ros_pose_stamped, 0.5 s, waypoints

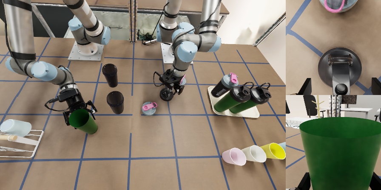R 645 -225 102, 83 49 -26, 51 -86 0, 88. L 412 231 77, 1 0 -100, -77 -64 0, 88. Camera 819 15 709, -50 7 -86, 2 100 6
right_pose: {position: {x: 0.6448, y: -0.2250, z: 0.1016}, orientation: {x: -0.767, y: -0.209, z: -0.585, w: 0.158}}
right_gripper: {position: 0.0878}
left_pose: {position: {x: 0.4121, y: 0.2315, z: 0.0775}, orientation: {x: 0.904, y: -0.427, z: 0.003, w: 0.001}}
left_gripper: {position: 0.0878}

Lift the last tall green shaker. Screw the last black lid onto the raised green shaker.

right_pose: {position: {x: 0.6443, y: -0.2243, z: 0.1023}, orientation: {x: -0.767, y: -0.208, z: -0.586, w: 0.158}}
left_pose: {position: {x: 0.4101, y: 0.2315, z: 0.0575}, orientation: {x: 0.904, y: -0.427, z: 0.002, w: 0.001}}
